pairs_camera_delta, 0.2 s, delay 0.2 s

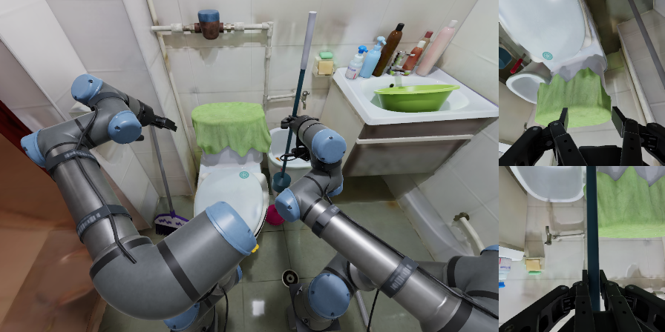R 164 -179 779, -11 -44 89, -99 8 -8, 17. L -316 -150 807, 29 14 95, -92 -22 31, 63. Camera 1369, 0 -67 -74

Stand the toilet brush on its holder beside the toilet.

R: position x=-108 y=-60 z=+7 rotation rx=+0.4 ry=-10.1 rz=-11.4 grip=-17 | L: position x=+65 y=-70 z=-84 rotation rx=+4.0 ry=+1.2 rz=+1.8 grip=+1
